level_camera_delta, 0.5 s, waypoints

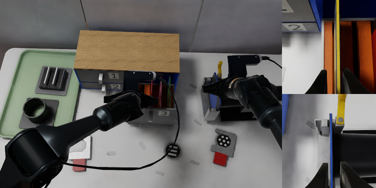R 253 767 406, -2 87 50, 100 0 4, 12. L -29 834 402, 1 85 53, 100 1 -4, 15. Camera 956, 0 90 45, 100 0 0

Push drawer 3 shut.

R401521438488505500492 L499445496501501499501
